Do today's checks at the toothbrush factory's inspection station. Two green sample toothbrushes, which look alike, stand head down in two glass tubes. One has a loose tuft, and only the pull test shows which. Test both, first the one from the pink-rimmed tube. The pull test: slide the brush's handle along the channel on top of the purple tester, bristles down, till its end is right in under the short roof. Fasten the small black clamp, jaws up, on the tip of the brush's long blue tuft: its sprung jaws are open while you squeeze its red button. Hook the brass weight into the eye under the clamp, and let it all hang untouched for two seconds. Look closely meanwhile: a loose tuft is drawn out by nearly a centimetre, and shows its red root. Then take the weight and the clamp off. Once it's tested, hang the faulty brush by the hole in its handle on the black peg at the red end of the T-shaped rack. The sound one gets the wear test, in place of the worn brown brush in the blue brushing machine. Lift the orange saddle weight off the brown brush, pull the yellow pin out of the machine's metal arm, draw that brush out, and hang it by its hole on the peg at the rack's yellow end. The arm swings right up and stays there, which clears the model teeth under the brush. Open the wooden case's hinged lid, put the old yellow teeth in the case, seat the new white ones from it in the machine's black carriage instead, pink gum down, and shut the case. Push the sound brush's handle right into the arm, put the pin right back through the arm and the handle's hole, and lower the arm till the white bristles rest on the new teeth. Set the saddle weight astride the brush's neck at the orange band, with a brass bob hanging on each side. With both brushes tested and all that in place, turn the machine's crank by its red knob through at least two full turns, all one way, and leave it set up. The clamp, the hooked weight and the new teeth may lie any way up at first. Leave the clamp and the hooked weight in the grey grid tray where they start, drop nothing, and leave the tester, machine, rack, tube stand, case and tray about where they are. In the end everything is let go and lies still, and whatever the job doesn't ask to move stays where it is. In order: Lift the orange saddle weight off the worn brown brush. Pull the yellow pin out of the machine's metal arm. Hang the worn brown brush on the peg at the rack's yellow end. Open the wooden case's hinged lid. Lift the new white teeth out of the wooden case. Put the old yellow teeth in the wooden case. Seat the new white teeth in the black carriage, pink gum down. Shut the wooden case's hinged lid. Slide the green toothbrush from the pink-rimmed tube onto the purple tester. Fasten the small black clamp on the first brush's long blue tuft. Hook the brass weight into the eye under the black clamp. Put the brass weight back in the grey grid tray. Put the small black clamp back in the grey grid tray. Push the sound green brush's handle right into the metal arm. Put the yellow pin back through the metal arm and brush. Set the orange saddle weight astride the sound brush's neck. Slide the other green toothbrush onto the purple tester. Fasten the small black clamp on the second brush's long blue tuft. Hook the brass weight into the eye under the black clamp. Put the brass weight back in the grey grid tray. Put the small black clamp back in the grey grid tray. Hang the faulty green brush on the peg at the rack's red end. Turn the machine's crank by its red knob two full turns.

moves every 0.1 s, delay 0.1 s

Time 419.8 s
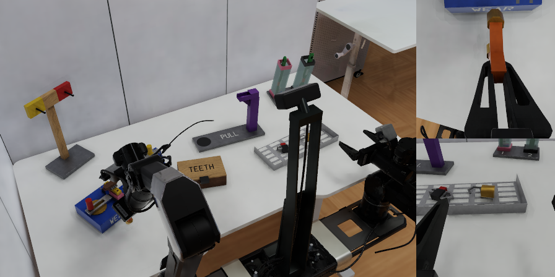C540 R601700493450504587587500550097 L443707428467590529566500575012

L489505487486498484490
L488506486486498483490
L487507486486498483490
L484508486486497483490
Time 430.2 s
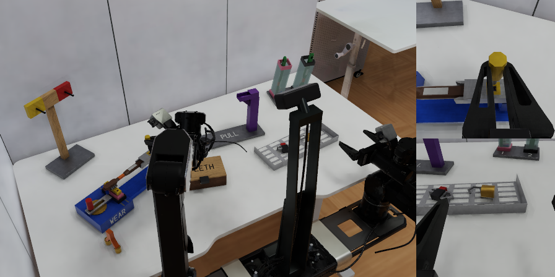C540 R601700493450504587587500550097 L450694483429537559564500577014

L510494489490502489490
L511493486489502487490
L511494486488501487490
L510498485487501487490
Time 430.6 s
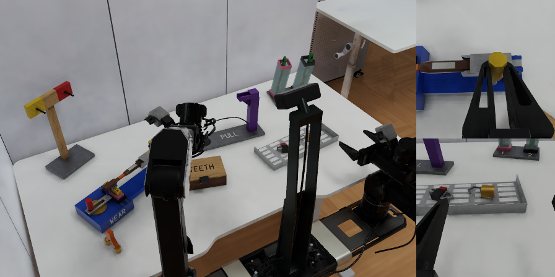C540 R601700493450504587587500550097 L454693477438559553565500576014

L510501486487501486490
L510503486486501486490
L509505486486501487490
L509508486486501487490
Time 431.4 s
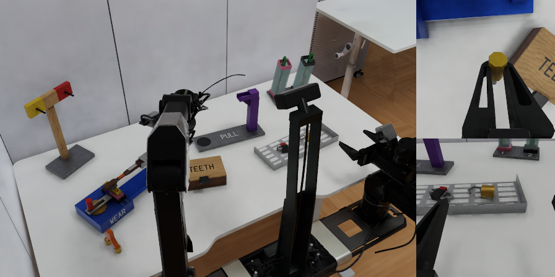C540 R601700493450504587587500550097 L464697464472592526569500572014

L510518486486501487490
L509519486486501487490
L509521484485501486490
L509523484484501486490
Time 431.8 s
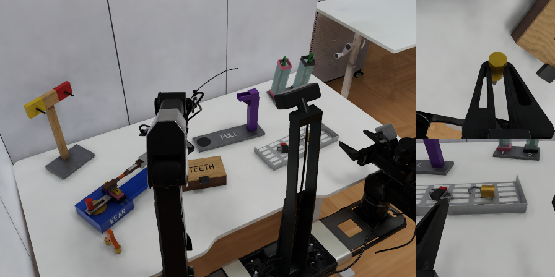C540 R601700493450504587587500550097 L469704458492599509571500571014

L509525484484501486490
L510528483485501486490
L510529482485501486490
L509527484486501488490
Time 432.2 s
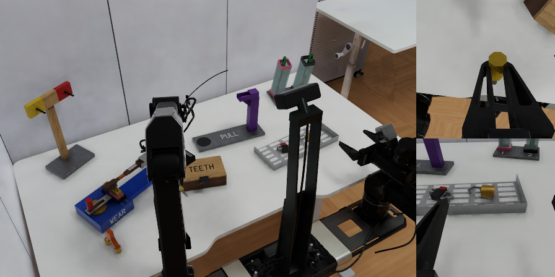C540 R601700493450504587587500550097 L474713452512599490572498569014

L504520490490501492490
L503518493493500495490
L502518495494500496490
L503517494495501496490
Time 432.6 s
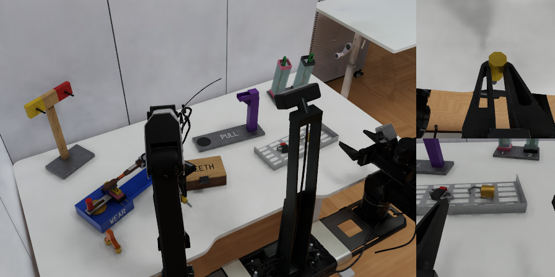C540 R601700493450504587587500550097 L476719449520596480573499569014

L502515495496500496490
L501509497497500498490
L499508499
L499509499
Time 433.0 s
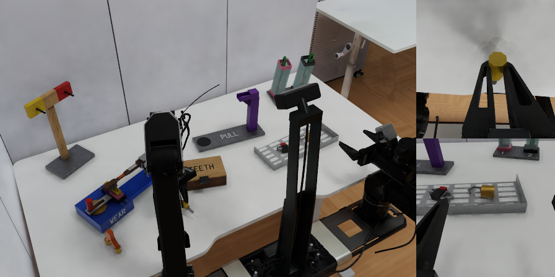C540 R601700493450504587587500550097 L477723448522595478573499569014

L500510499
L500510499
L500510499
L500507498
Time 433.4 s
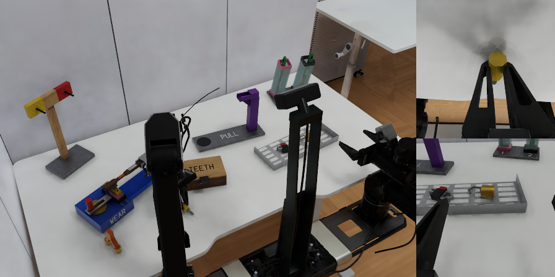C540 R601700493450504587587500550097 L477726448522595478573499569014

L500504498
L500502499499500499520
L499502500499500499520
L499502500499500500514
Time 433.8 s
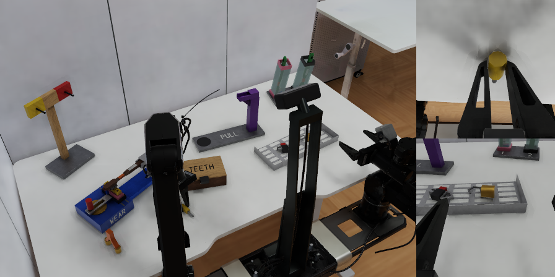C540 R601700493450504587587500550097 L477726448523595477573499568032

hold
hold
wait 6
L499484499501502500509
L497468498502504501509
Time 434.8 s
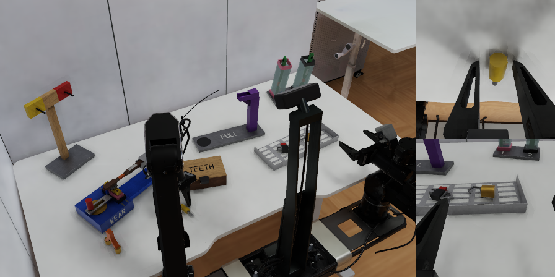C540 R601700493450504587587500550097 L477725447523594475573500568037

L493468497506510503505
L489475494508516503500
L488481493507518503500
L487483495507517504500
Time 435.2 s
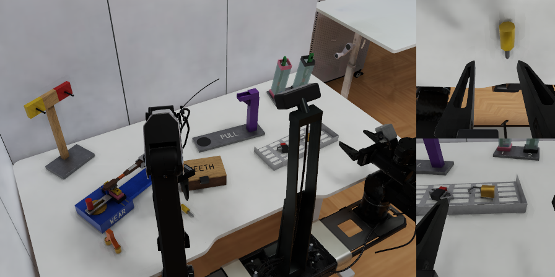C540 R601700493450504587587500550097 L473716445515596477586499551042

L486485500507517504500
L485486504508517504500
L484488508508517504500
L483489509507518504500
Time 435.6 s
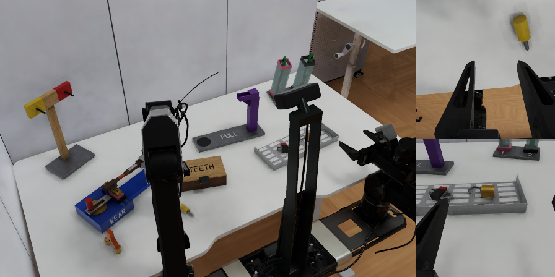C540 R601700493450504587587500550097 L467711446504598483596500527042

L483490510507517504500
L483490511507517505500
L483489511507517505500
L483489511507517504500
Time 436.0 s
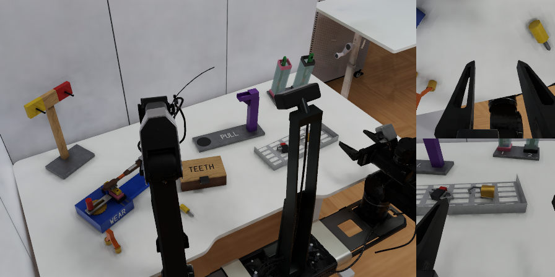C540 R601700493450504587587500550097 L460708450495599491600505500042

L483489511507517504500
L483489511507517504500
L483489511508517504500
L483489510508517504500
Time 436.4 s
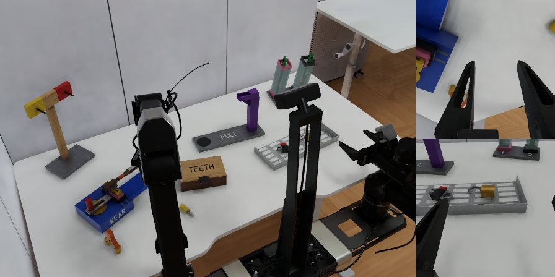C540 R601700493450504587587500550097 L454705454489599501596511474042

L483489510507517504500
L483488510507517504500
L482491515507516504500
L483494518506513504500
